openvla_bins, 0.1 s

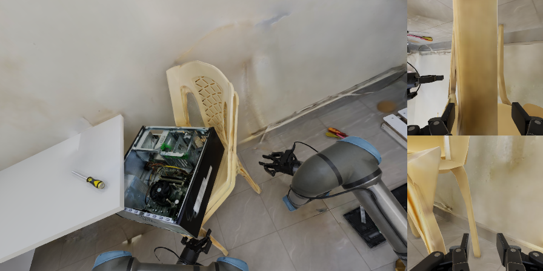R 310 129 1187, -71 -15 69, 53 -76 38, 40. L -3 445 1091, 44 -68 58, -82 -4 57, 76. Camera 1349, -35 -61 -71

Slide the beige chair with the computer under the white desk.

128 128 128 128 128 128 117 127 128 128 128 128 128 222
